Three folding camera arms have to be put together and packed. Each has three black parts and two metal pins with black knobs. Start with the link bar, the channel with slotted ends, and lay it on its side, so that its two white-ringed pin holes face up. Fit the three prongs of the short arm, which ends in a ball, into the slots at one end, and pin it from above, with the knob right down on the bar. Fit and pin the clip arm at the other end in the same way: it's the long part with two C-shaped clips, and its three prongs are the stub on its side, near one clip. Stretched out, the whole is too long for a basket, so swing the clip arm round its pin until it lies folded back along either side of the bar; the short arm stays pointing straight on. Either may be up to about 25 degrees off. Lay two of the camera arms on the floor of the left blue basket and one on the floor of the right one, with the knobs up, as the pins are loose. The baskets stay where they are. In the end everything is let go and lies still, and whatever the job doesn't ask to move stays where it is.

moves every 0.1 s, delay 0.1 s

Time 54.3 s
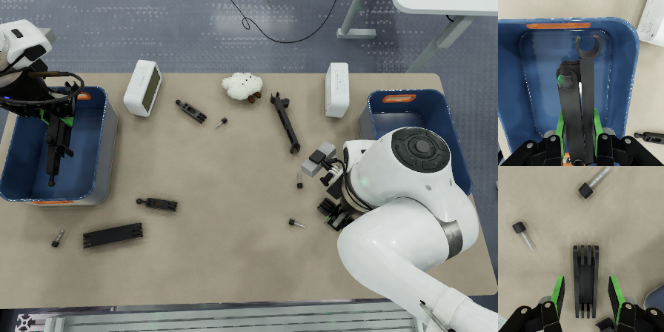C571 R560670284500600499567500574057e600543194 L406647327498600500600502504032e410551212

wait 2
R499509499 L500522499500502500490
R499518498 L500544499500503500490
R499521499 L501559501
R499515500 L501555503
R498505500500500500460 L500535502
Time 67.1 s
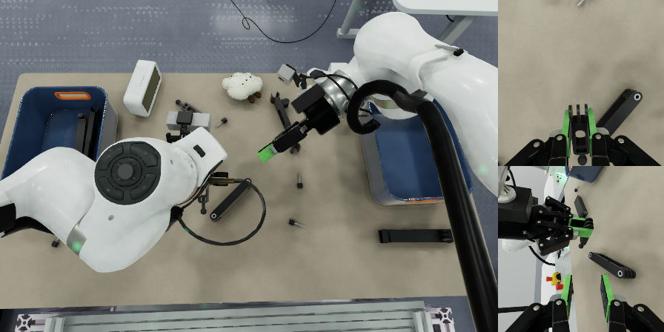C571 R513647308422539451513587548039e595569239 L484658300508595530599490505021e416545195

L514493507503474490490
L516492509503466486490
L514494507503476490490
L514495506502476490490
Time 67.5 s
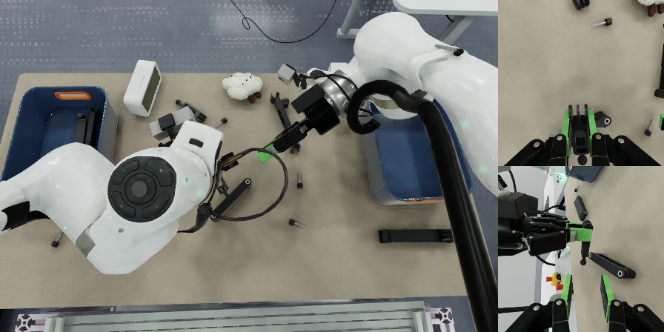C571 R513647308422539452513587548039e595569239 L489655303509592537586474543021e417545195

L508495506501481491490
L513493506503478489490
L510495504501482490490
L513494506503478489490
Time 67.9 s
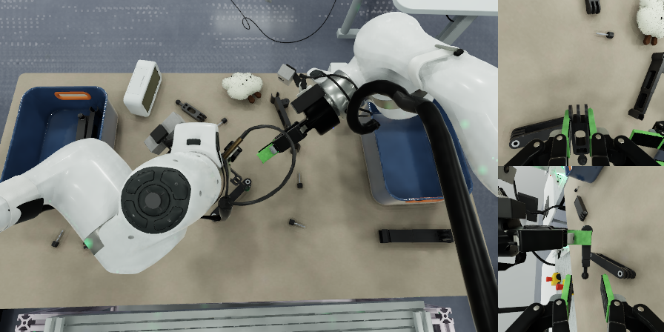C571 R513647308422539452513587548039e595569239 L494653305511590542564461566021e418546196

L510496505501482490490
L513494506502479488490
L514493507501473484490
L510495506502483491490
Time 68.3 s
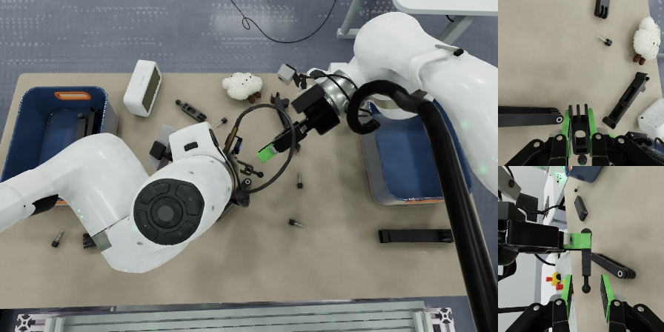C571 R513647308422539452513587548039e595569239 L498650307512587547532451581021e419546197

L505499501501497499490
L498500501
hold
hold
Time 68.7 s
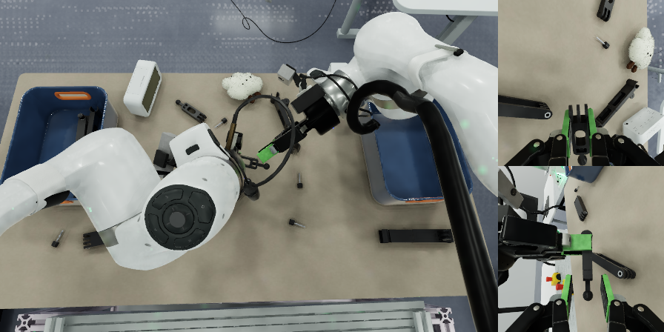C571 R513647308422539452513587548039e595569239 L500650308512586549523449583021e420547198

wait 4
R494503497500499500500
R488506494500498501500
R485509493
R487508494
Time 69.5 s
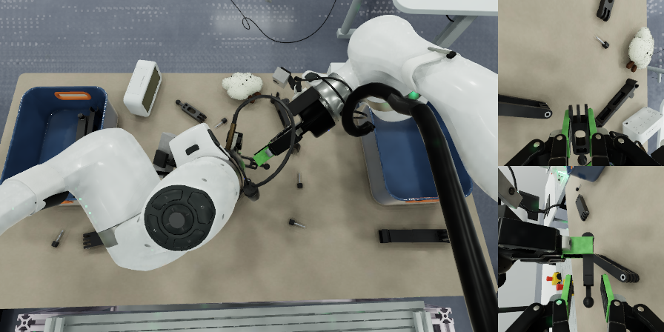C571 R510648306422538450512587548039e594569239 L500650308512586550523449583021e420547198

R494504497500500500461
R498501499500500500461
R500500500500500500464
R500500500500500500474
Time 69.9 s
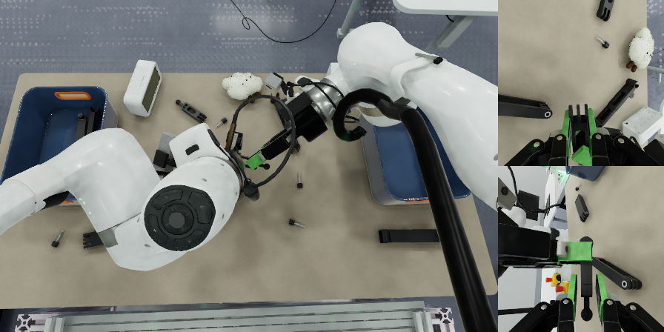C571 R508649305422538450512587548022e593569239 L500650308512586550523449583021e420547198

R500501500500500500483
R500501500501500500486
R500501500501500500486 L500500500501500500518
R500500500500500500486 L500499500501500500518
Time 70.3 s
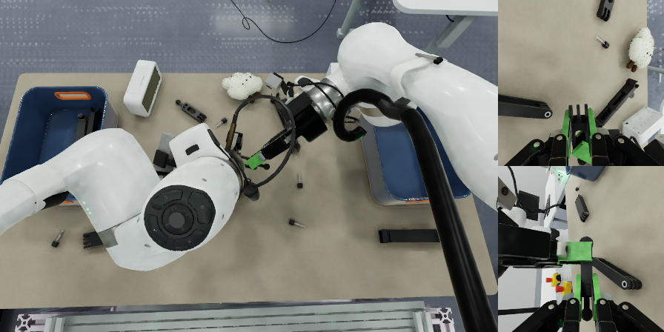C571 R507650305422538450512587548014e593569239 L500650308512586550523449583021e420546198

L499488491500502500518
L498476483499505501511
L500483477500521508500
L503498478501533513500
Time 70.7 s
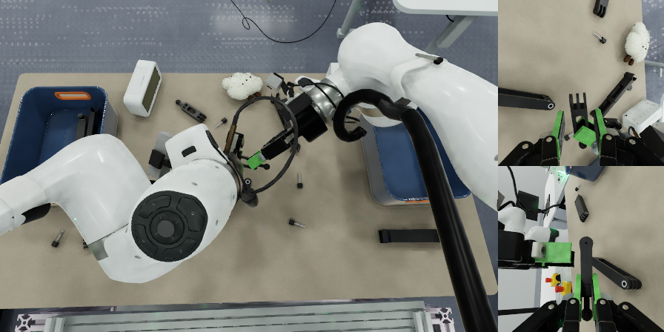C571 R508650305422538450512587548014e593569239 L500643304514586549532449580039e418545193

L505509488499523508500
L505507489501525509500
L506507484504536514500
L506510479503537512500
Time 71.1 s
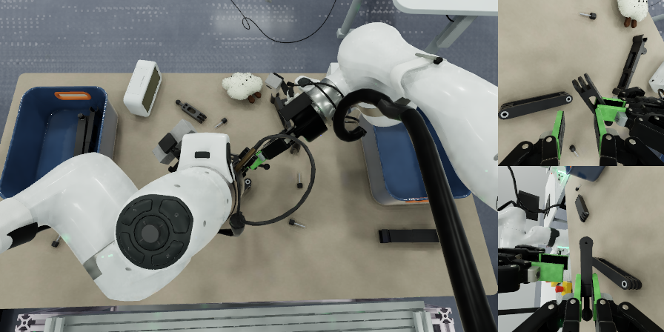C571 R508650305422538450512587548014e593569239 L502645297519588543571457557039e416544190

L503506487502523506500
L503506487502525506500
L505508486501530507500
L504508487499524504500
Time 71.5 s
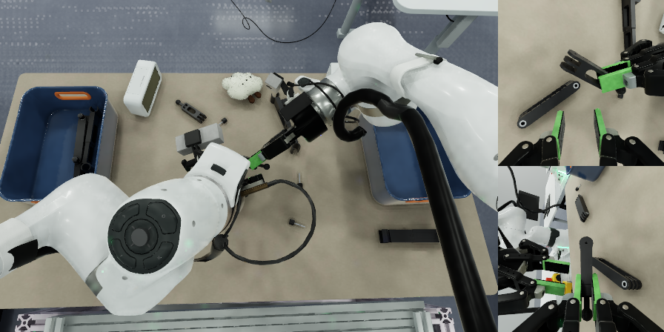C571 R507650305422538450512587548014e593569239 L504649291524590537592467520039e416543189

L503508488499525504500
L503506491500519503500
R511498497502500497490 L505507491497518499500
R511498497502500497490 L504506495497516498500
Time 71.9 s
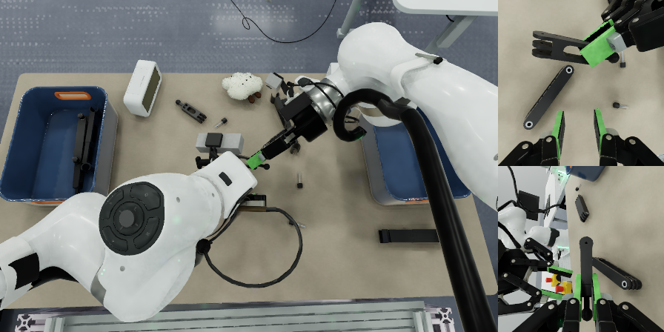C571 R508650305422538450512587548014e593569239 L505652286531591527595471489039e417544189

R518496494503500496490 L506509492495521497500
R510499495 L506506495497517498500
R534496489504500493490 L509508496494519494500
R528495491504500494490 L506507499496514495500
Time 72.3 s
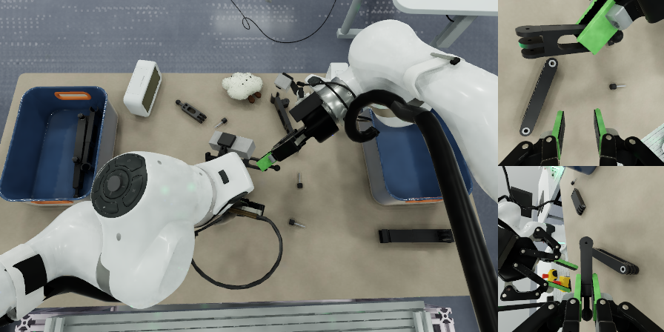C571 R514648304424544451516584551014e595564235 L507655283539591513588467466039e418544192

R543489486506500491490 L510510497493520491500
R552491482507499488490 L514512497496528488500
R570489478509500485490 L521513499495532482500
R571483477509500486490 L522514504504532481500
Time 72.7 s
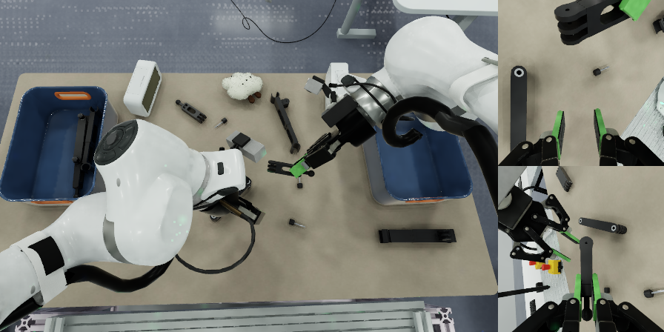C571 R534644299432559456528576559014e599555224 L512659281553584491566452442039e421548200

R568488477509500485490 L525513500510533480500
R567491478509500485490 L526511498517531480500
R568489478509500485490 L525512499520531479500
R568487478509499486490 L524511499523529479500
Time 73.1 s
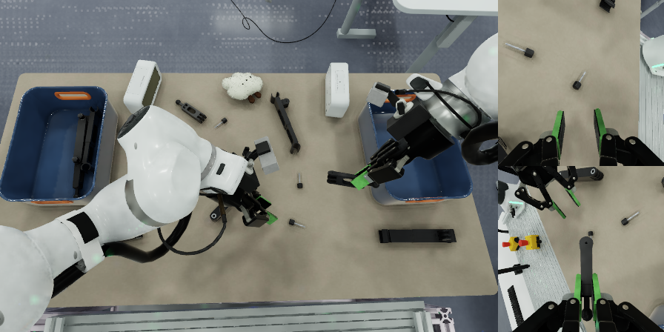C571 R563638291446577466543560568014e605545204 L521664281567571476515456412039e424554213

R566488480509499486490 L523511498525529479500
R547493485506500489490 L520510498524525481500
R530496489504500493490 L518509497522521482500
R510501496501499497490 L510506499512511490500
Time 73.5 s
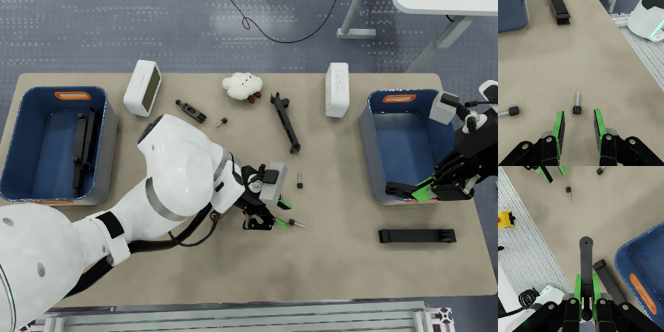C571 R587632285460588474551545573014e609541188 L530668280574560471468493405039e425559220

R505502499 L502503500502502498500
hold
hold
hold
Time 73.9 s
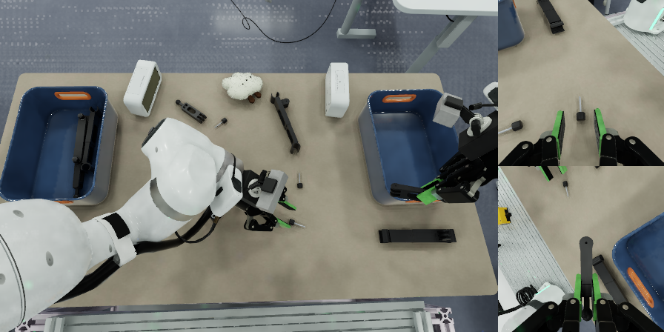C571 R588633284461589475552544574014e609541187 L532668280576558470463501407039e425561222

hold
hold
hold
hold
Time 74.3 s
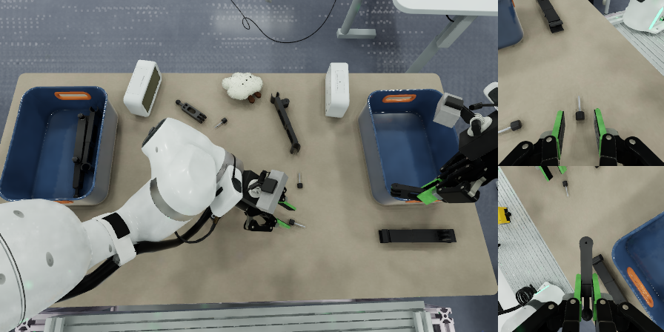C571 R589633284461589475551544574014e609541188 L532669279576558470463500407039e426561222

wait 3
R491505504502495501490 L507507498500499500500
R482509509503490503490 L513513495500498500500
R464519518504482507490 L512516496
R455524525506476510490 L505513499
R449527529507474511490 L499505502501499499460
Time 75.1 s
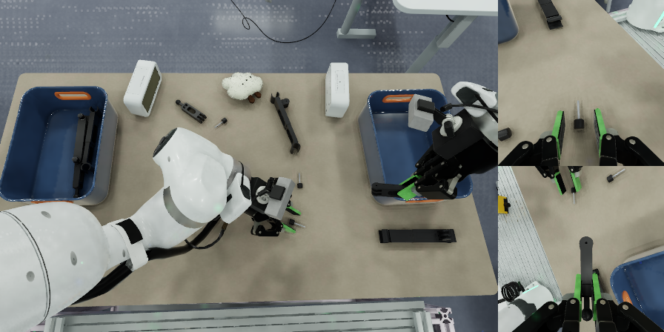C571 R579638288461587471531542585014e607543195 L535674278576559471464500407039e428563224

R448526528507474511490 L500502501501499499460
R448524527507474512490 L502500499500500499462
R448526528508473513490 L501500499500500500473
R448526529508474514490 L497488503505501501483
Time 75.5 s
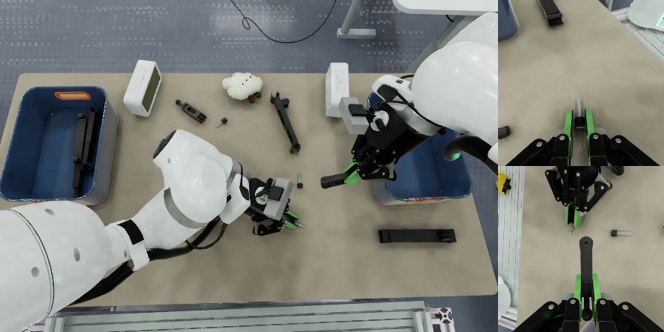C571 R557650299459584464488534593014e601549213 L535675278576558471465500406014e428563224

R448526529508474514490 L494476505509502503487
R448526528508474515490 L484473508516505514487
R448526528508475515490 L475483512522508523487
R453528524507478514490 L472489516524509527490
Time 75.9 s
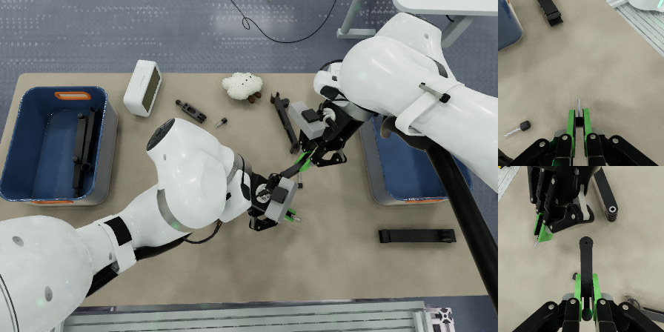C571 R534662309457580457446515583014e595561231 L531667281566572479458512410012e427558217

R457530521506481513490 L471491516522509527490
R475526510503489507490 L470492518525511525490
R491519503 L474490517528513522490
R500505498 L478492515529517519490
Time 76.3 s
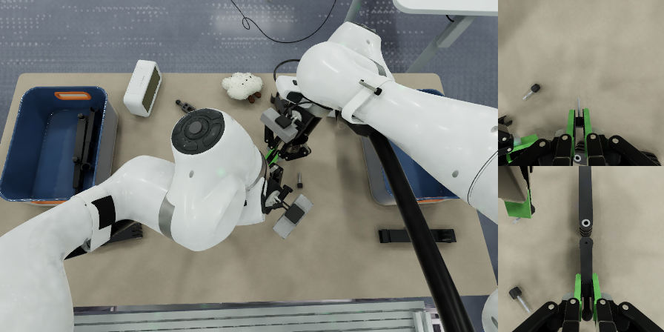C571 R520674315455576452428501570014e590575243 L520662288533595501437522426012e428552207

L481492515529520518490
L485491517528523519490
L486491516527524520490
L488492515525523523490
